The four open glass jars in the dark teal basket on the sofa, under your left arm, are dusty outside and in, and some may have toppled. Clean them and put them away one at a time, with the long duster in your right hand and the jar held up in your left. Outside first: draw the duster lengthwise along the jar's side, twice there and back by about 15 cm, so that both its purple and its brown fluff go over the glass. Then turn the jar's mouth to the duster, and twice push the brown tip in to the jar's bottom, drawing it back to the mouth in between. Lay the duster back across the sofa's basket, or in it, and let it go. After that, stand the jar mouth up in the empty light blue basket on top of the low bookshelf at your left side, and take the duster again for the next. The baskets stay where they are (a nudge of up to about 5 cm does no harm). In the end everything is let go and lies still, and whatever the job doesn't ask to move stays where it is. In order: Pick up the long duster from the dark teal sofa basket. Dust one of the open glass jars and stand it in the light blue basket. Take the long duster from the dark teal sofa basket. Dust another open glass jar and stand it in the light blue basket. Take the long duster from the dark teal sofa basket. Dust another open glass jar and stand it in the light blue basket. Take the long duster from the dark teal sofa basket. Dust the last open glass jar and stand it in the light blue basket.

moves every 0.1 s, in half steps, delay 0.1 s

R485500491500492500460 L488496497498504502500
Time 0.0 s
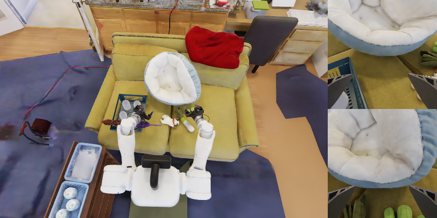C560 R554814435472536589596502529088e551793294 L470812429546548575583508444087e444794297

R470500485500486500460 L477492494496508504500
R447502471500474498464 L451480492495516509500
R426504461500464498483 L435474488491522511500
R409504450500456498494 L407466489489526515500
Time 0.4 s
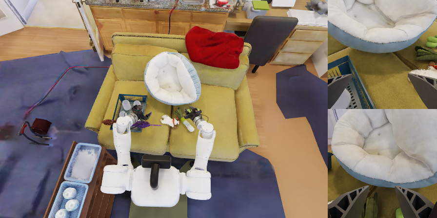C560 R546814431460536584591502542041e554793293 L465810427551553568576508436087e436793301

R396506441500452498500 L400460485487532515500
R392508438500448498500 L388456484488532517500
R390508438500448498500 L386456484488532519500e371412556
R390504442500448498500 L388456484486534519500e380396553
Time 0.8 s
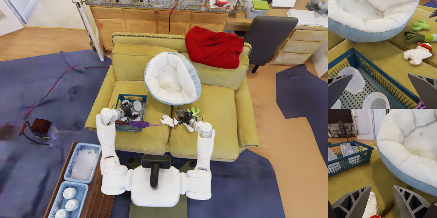C560 R524815419433536565570501572038e559792293 L446803422560564549558508419087e413782312

R388502442500446498500 L384460481486534521500
R392500444502446498500 L390458482486534517500
R395500445502448498500 L386462482486532519500e411324538
R405500450500454498500 L392468484486526519500
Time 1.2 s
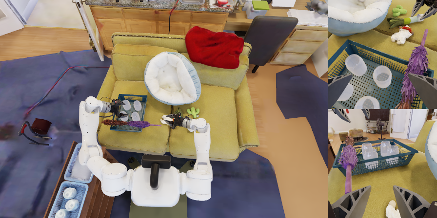C560 R501816406414537535538500593038e561789301 L427795417562574525533505406087e392757321

R412498456500460498500e503474552 L402468485488522517500e478332544
R437500470500472500500e510476541 L413472488491518515500e498354540
R460504478500478498500 L413472490493512515500e512366539
R483504490500490498500 L421476497497504512500e510404525
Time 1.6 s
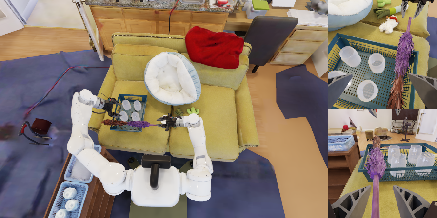C560 R486816398408537512513500599038e561785310 L418792414561579510517500401087e387734328

R492498499 L436480502499500510500e509438515
L462486505501496508500
L492496503
hold
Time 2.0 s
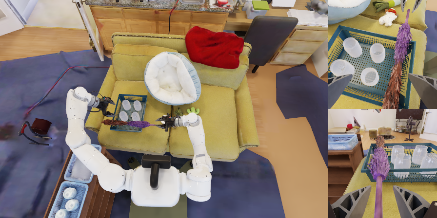C560 R484816397408537510510500599038e561784312 L409789414557582509516500401087e388724331

hold
hold
R486508499
R472516499
R451532494
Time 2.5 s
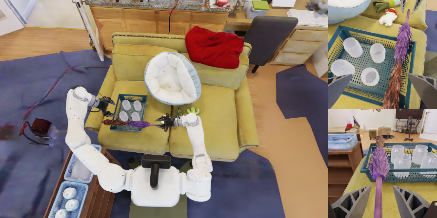C560 R482817397408537510511499599038e560784312 L409789414556582509516500401087e388724330

R439544496e483500510
R451542494e489496513
R474536498
R490516503
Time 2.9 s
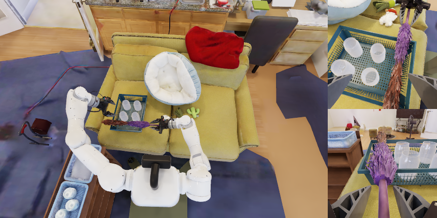C560 R473825397408537510510500599038e557785312 L409789414556582509517500401087e388724330

R496504502
hold
hold
hold
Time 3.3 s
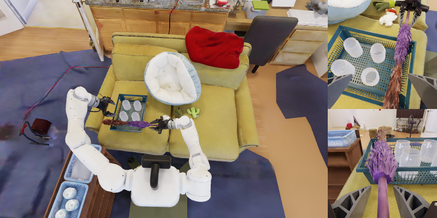C560 R472826397408537510510500599038e556785313 L409789414556582509517500401087e388724330

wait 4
R500500500500498500463
R500500500500498500463
R500498500500500500478
R500498498500500500492
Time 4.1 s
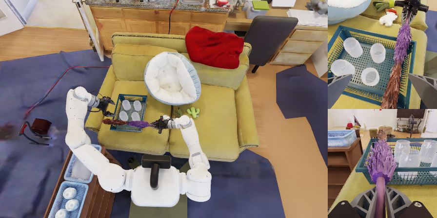C560 R472826397408537509510500600009e556784314 L409789414556582509517500401087e388724330

R500500498500500500494
R500502498500500500494
R502502498500500500495
R502500498
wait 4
R506488499
R510472499
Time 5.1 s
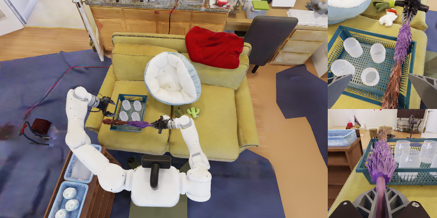C560 R472825397408538509510499600006e557784313 L409789414556582509517500401087e388724330

R526442498
R537422493500502502495
R570428479502512502495
R595444465502520500495e587506416
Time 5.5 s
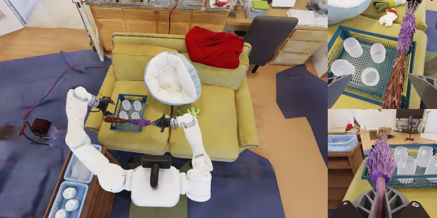C560 R478814395408537511512500599006e563784309 L409789414556582509517500401087e388723330

R614470453502526498495e593502393 Le502486504
R616482447502524498495 Le504484504
R615490443500526500496 L502506498500494502500
R618486447500528500496 L512510499502488500500
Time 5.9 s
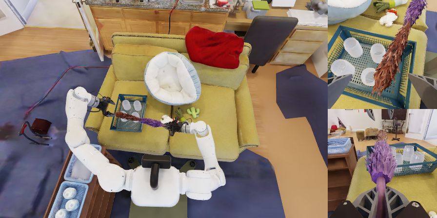C560 R501807387411537527529499596006e578784289 L410789414557582510518500402087e387722329

R618488447498526500496 L526520494504478496500
R620488447498526500496 L536526495505468493500
R620488449500528498496 L547534488507460491500
R620488447500528498496 L553540487509456491500
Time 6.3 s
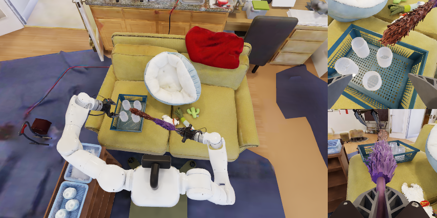C560 R524804377418537543547500588005e585780266 L415793416555579526539503408087e379723318

R618488447500528500496 L559544483507454491500
R616488449498528500496 L561544482507454491500
R602488454498524500496 L561544482507454489500
R593488459500520500496 L559546483507452489500
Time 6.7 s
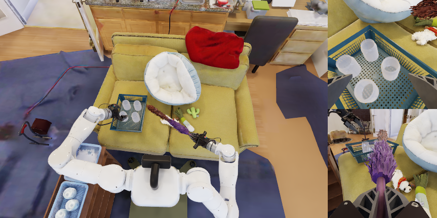C560 R548801367428537558563500578005e583775248 L425801416546573551570506429087e373725304

R568492470500516500496 L558550481507452491500
R548496479500512500496 L563552482507454489500
R521496490 L556562495505462489500
R508498497 L547572506505468489500
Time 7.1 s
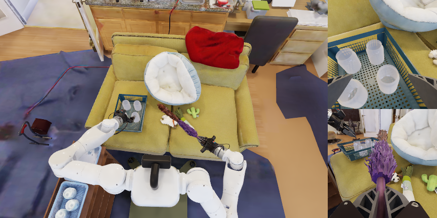C560 R560799362434538565570499572005e580773240 L434809416528565570591504459087e373728303

L527562512503478492500
Re510488495 L515552509499488494500e517534529
Re510488495 L501526510500494498500e507522509
L502512502
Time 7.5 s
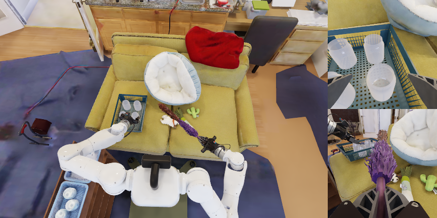C560 R560799362434537565570499571005e580772240 L439819418521562575596500473087e376733311

hold
hold
hold
L501514508
L503530516
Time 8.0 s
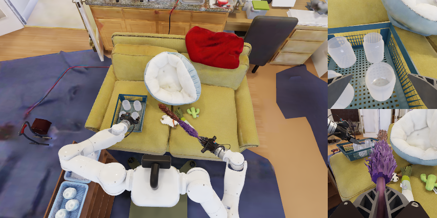C560 R560799361434537565570499571005e581772239 L439820418521562575596500473087e377735312

L510554525
L513572533
L511564527
L506548520
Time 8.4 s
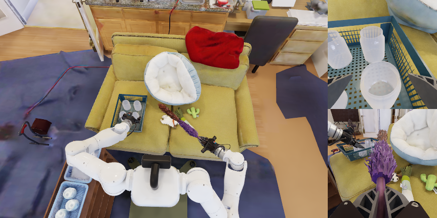C560 R560799362434537565570499571005e581772239 L441830424521562576596500473087e381739318

L503522510
L500508502
hold
hold
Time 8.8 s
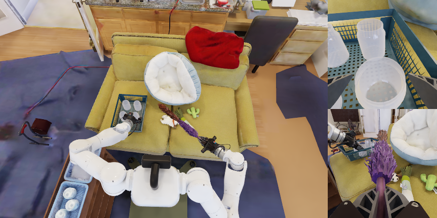C560 R560799362434537565570499571005e581772239 L442834426521562575596500473087e383742321

L502502500502500500460
L502502500502500500460
L500502498500500500460
L500502498498500500460
